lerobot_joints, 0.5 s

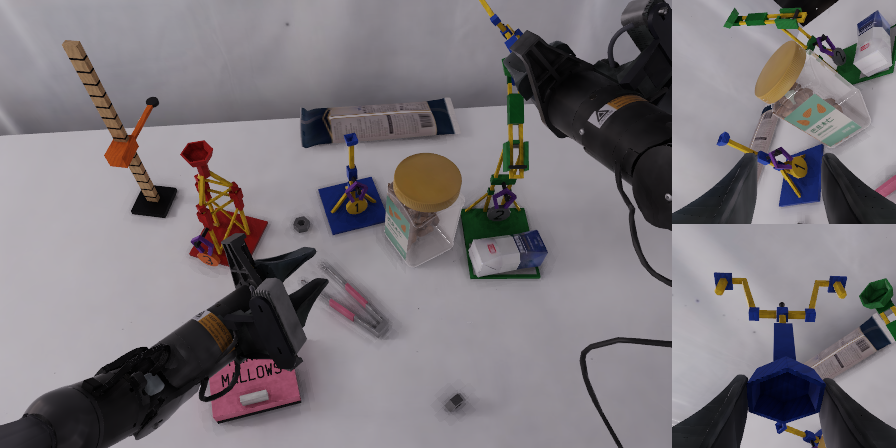R joints 17 78 -68 7 15 43, 426 -194 353, 92 22 -32, -9 -68 -72, 38. L joints -35 83 -28 22 -40 33, 305 44 189, 68 -69 -24, -57 -29 -76, 31. Camera 3 5 707, 58 1 -82, -4 -100 -4
{"right_j1.pos": 16.9, "right_j2.pos": 77.7, "right_j3.pos": -68.3, "right_j4.pos": 7.4, "right_j5.pos": 14.9, "right_j6.pos": 42.7, "right_grip.pos": 36, "left_j1.pos": -35.2, "left_j2.pos": 83.2, "left_j3.pos": -27.7, "left_j4.pos": 21.8, "left_j5.pos": -40.0, "left_j6.pos": 33.1, "left_grip.pos": 30}

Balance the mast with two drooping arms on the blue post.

{"right_j1.pos": 27.9, "right_j2.pos": 75.8, "right_j3.pos": -61.5, "right_j4.pos": 37.2, "right_j5.pos": 25.0, "right_j6.pos": 40.5, "right_grip.pos": 34, "left_j1.pos": -36.1, "left_j2.pos": 84.4, "left_j3.pos": -27.5, "left_j4.pos": 23.3, "left_j5.pos": -42.7, "left_j6.pos": 32.4, "left_grip.pos": 29}
